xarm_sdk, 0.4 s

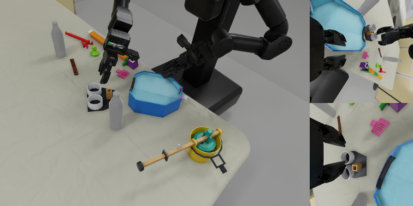R 538 -91 86, 30 -16 -94, 47 88 0, 58. L 249 66 110, 46 -54 -71, -76 -65 0, 36. Camera 989 687 865, -52 -46 -72, -75 65 13
right.set_servo_cartesian([538.4, -90.7, 86.3, -179.7, 20.1, 152.2])
right.set_gripper_position(599)
left.set_servo_cartesian([249.4, 66.2, 110.2, 179.8, -45.0, -49.2])
left.set_gripper_position(371)

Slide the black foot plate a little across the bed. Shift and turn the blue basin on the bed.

right.set_servo_cartesian([532.4, -47.6, 85.1, -179.6, 20.3, 152.1])
right.set_gripper_position(596)
left.set_servo_cartesian([262.2, 51.3, 91.2, 179.9, -45.0, -48.8])
left.set_gripper_position(364)
